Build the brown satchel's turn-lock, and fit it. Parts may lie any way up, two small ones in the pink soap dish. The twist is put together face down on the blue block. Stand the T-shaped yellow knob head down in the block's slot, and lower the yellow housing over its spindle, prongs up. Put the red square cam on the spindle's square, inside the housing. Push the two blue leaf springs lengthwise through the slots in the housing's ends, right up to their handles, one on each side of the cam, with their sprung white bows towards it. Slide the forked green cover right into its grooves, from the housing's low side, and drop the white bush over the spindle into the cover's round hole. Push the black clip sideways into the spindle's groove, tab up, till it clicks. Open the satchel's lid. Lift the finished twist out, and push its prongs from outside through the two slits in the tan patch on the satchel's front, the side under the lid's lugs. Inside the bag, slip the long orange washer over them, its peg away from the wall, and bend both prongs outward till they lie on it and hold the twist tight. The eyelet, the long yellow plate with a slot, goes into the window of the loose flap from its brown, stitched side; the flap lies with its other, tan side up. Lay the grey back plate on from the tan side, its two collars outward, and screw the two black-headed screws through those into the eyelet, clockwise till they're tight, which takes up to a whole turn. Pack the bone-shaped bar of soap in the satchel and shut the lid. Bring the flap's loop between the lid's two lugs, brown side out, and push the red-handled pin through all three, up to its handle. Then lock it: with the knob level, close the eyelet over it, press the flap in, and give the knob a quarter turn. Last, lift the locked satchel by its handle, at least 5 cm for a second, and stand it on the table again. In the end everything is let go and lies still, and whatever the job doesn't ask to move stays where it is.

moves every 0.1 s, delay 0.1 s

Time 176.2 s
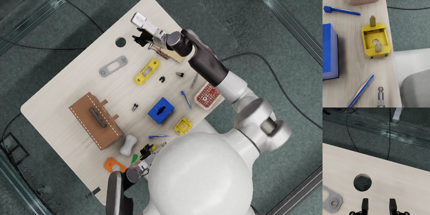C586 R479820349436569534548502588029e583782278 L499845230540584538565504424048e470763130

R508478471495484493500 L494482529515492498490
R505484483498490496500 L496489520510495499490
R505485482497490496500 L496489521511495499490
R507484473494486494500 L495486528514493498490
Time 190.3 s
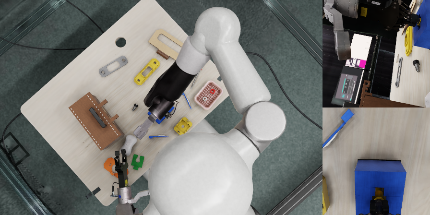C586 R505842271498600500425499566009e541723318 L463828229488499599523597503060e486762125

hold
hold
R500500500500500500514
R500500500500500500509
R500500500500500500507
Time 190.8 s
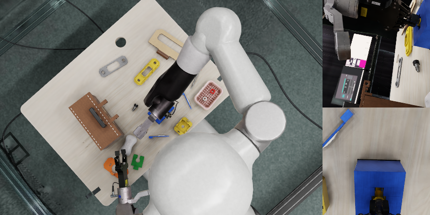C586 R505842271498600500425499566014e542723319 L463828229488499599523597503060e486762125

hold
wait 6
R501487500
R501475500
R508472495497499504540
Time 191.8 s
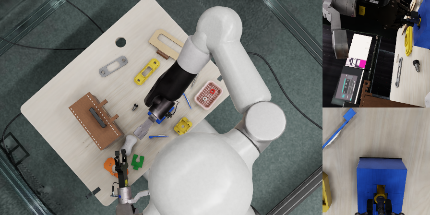C586 R506839271499600500425499566018e544722320 L463828229488499599523597503060e486762125

R518477489494499508540
R530491486493500507540
R533503486493501505520
R528507488494500503509e538516507
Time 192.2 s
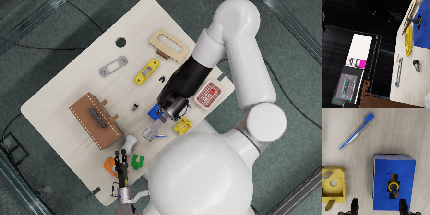C586 R513832267489599492425497566063e554719324 L463828229488499599523597503060e486762125

R528511489495500502500e538522505
R528513487495501502500
R528513487495501501500
R517508493e522514499
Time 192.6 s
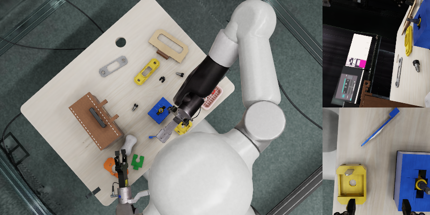C586 R523837262485598486425498566068e567725326 L463828229488499599523597503060e486762125

R513507495e524515498
R513507493498501500500
R514506492497500500500
R512505494
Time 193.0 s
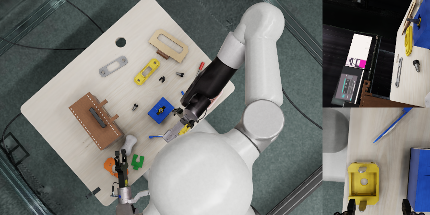C586 R528840261484597484425499566068e574729325 L463828229488499599523597503060e486762125

R510504495498500500500e520511497
R508504496e523512496
R509504496
R507504496499500500500
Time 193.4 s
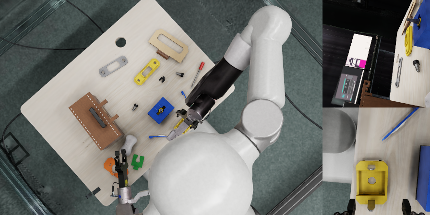C586 R531841259484597482425500566068e580732324 L463828229488499599523597503060e486762125

R506504496499500501500
R505502498e515506496
R503501499e513506497
R502500498
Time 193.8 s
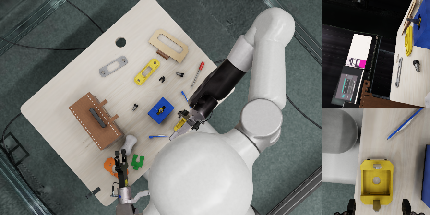C586 R533842259483597481425499566068e583734324 L463828229488499599523597503060e486762125

hold
hold
hold
R496508495
R493515492
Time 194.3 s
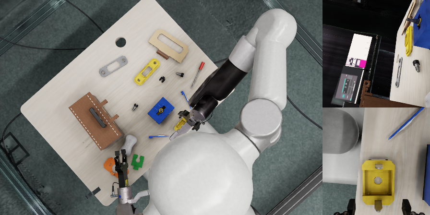C586 R533843258483597481425500566068e584735323 L463828229488499599523597503060e486762125

R493515491
R495513493
R496512495e498513495
R497511497e501512495
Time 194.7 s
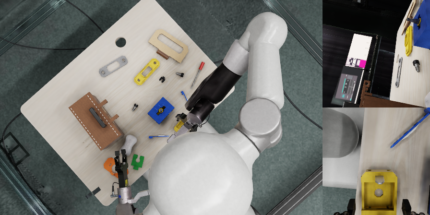C586 R531848255483597481425500566068e580740322 L463828229488499599523597503060e486762125

R499508496
R499507497
R498507498
R498508499
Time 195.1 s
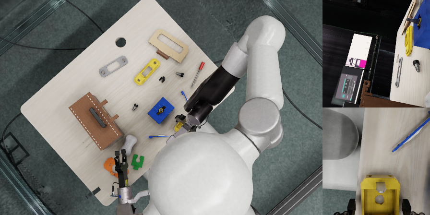C586 R530851254483597481425500566068e580743321 L463828229488499599523597503060e486762125

R497508499
R498505499
R498502500500500500460
R499501500500500500460
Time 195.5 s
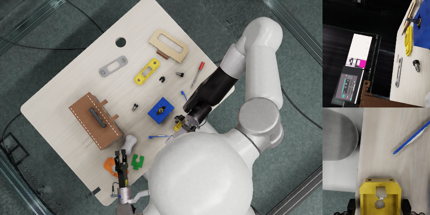C586 R530854254483597481425500566062e579745320 L463828229488499599523597503060e486762125

R499500501500500500460
R499500501500500500460
R499500500500500500460
R499500500500500501460
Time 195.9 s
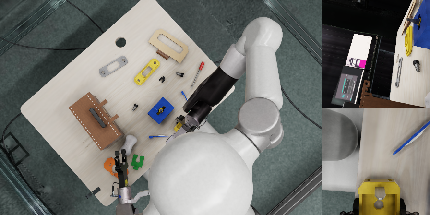C586 R530854254483597481425500566054e579745320 L463828229488499599523597503060e486762125

R499500501
hold
hold
hold
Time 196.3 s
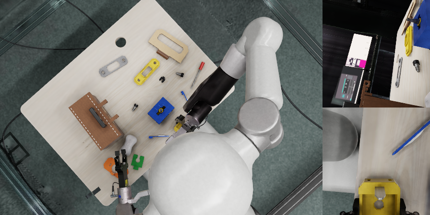C586 R529853254483597480425500566054e579744320 L463828229488499599523597503060e486762125

R500483500
R500465500
R490459506
R482462512
R472468520501501501490
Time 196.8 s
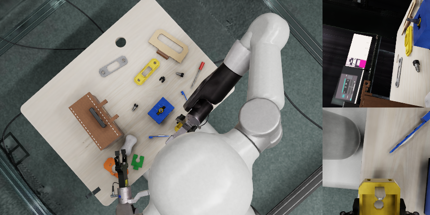C586 R529842254484597480425501566054e581739322 L463828229488499599523597503060e486762125

R467472523
R465481525501501501490
R468488523500501501490
R474493518
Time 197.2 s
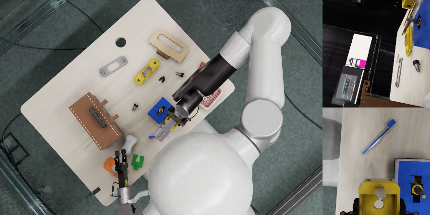C586 R518832262484597480426501567054e579732325 L463828229488499599523597503060e486762125

R484496511501501501490
R487498508
R488500508
R486501509
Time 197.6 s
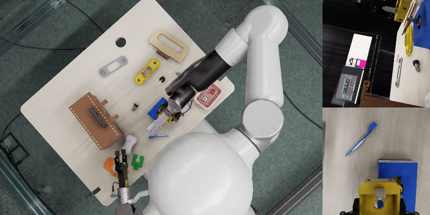C586 R511831267483597481426501568054e576730325 L463828229488499599523597503060e486762125

R488501507
R490500506
R492499505
R492500505500501501490
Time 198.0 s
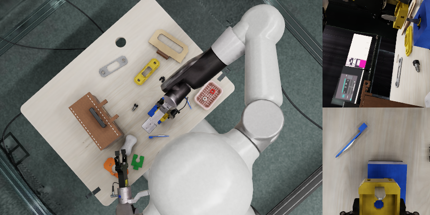C586 R508832269483597481426501568054e573730325 L463828229488499599523597503060e486762125

R492500505
R492500504
R495500502
R497499501
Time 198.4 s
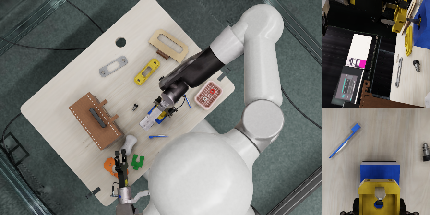C586 R505832271482597481427500568054e573730325 L463828229488499599523597503060e486762125

hold
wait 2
R499505500
R499510500
R500514500
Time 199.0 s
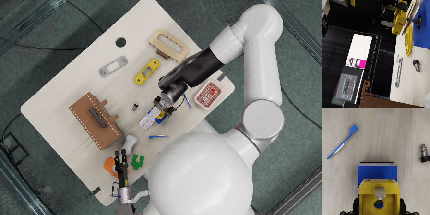C586 R505833271482596481427500568054e572730325 L463828229488499599523597503060e486762125

R501515499
R501514499
R501511499
R500509500
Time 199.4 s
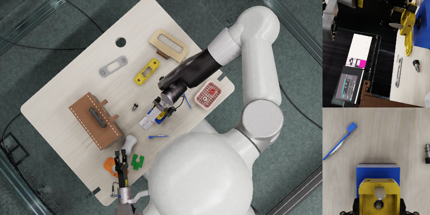C586 R505838271482596481427500568054e571732325 L463828229488499599523597503060e486762125

R500509500
R501509499
R501509499
R500507500
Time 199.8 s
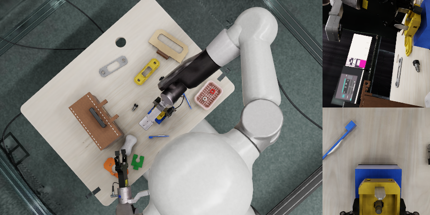C586 R505841271482596481427500568054e570734324 L463828229488499599523597503060e486762125

R500504500
hold
hold
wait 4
R500500500500500499514
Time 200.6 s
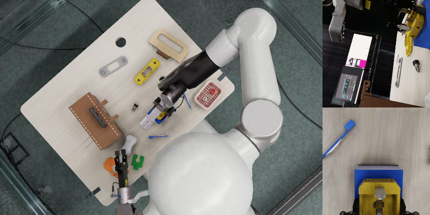C586 R505842271482597481427500568054e570735324 L463828229488499599523597503060e486762125

R500500500500500499509
R500500500500500500507
hold
hold
